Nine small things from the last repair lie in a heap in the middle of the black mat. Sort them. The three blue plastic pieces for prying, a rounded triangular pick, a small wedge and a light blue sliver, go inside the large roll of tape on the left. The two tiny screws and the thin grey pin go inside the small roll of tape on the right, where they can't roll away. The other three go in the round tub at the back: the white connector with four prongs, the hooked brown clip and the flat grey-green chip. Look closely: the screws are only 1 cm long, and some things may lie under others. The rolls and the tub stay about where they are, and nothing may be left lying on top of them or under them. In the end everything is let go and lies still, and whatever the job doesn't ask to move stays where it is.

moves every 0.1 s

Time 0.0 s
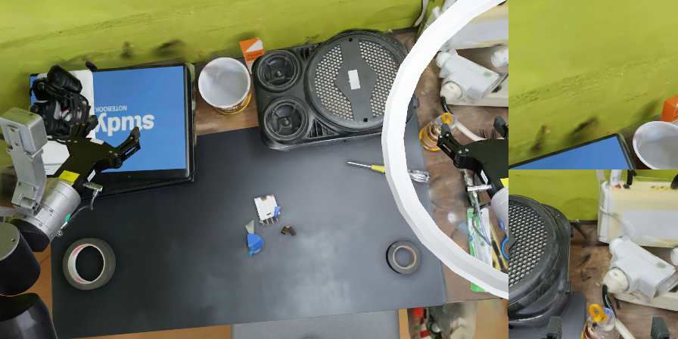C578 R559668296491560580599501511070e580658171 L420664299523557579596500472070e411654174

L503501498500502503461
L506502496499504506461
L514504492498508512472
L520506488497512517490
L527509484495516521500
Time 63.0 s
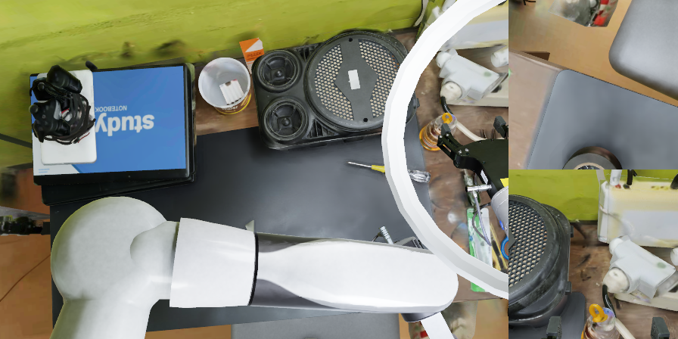C578 R559668296491560580599501511070e580658171 L533701247513599504411513456016e449612247

L442499520500508503529
L434507521500509504521
L435506520500509504506
L435506520500508504500e457478500
L436506519500508504500e459477498
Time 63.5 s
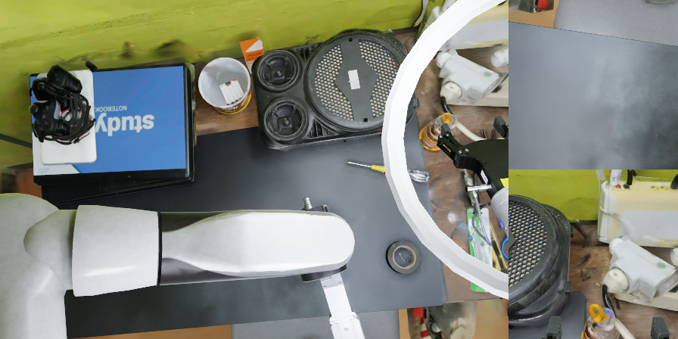C578 R559668296491560580599501511070e580658171 L505704255508600502405508471040e428605249

L435505520500509505500
L436505519500509505500
L444504517500507504500
L453504514500506503500
L468502510500504502500
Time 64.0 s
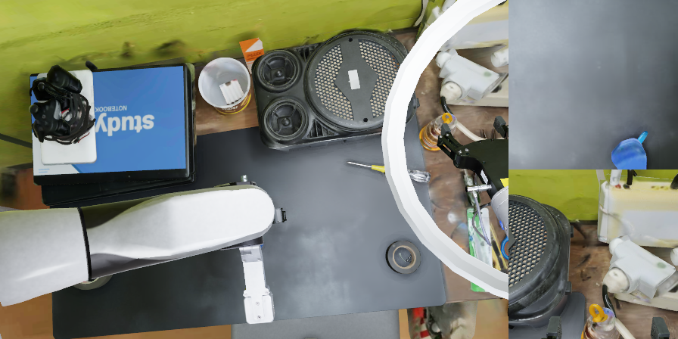C578 R559668296491560580599501511070e580658171 L474707263500600500401501487040e411597244

L478501506
L490500504
L496499502
hold
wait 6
L501500494
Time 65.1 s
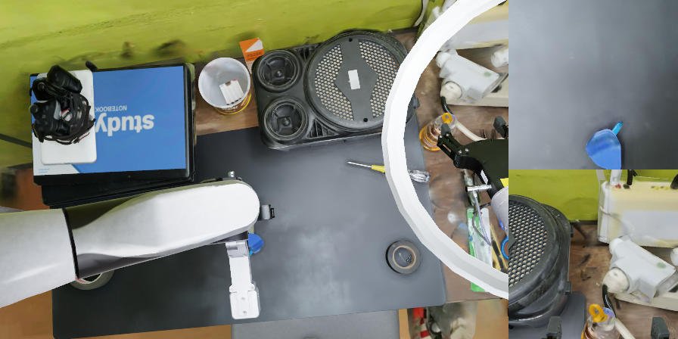C578 R559668296491560580599501511070e580658171 L470707264500600501401500488040e408596243

L501501488
L502502476
L502504466
L501511471
L500518483
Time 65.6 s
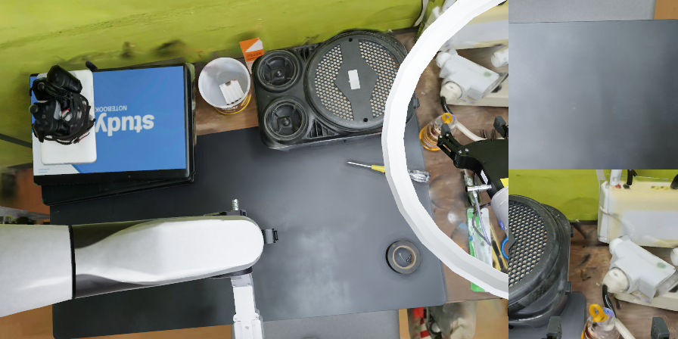C578 R559668296491560580599501511070e580658171 L471708254500600501401500488040e407598242

L500516492
L500512497
L500507500499500500495
L500505499499500500495
L500503499500500500494
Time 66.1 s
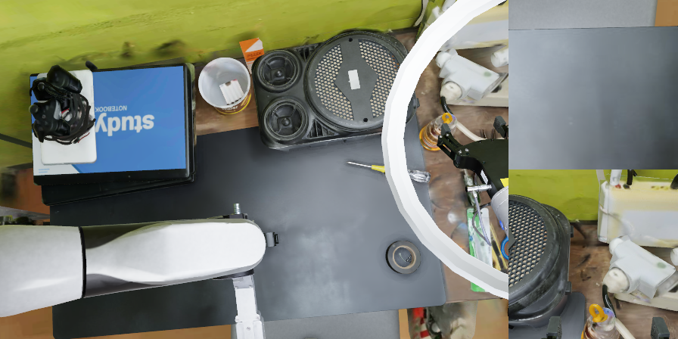C578 R559668296491560580599501511070e580658171 L471713252500600500401500487036e408601243

L500502499500500500494
L500501499500500500494
L500501499500500500494
L500501499500500500494
L500501499500500500494
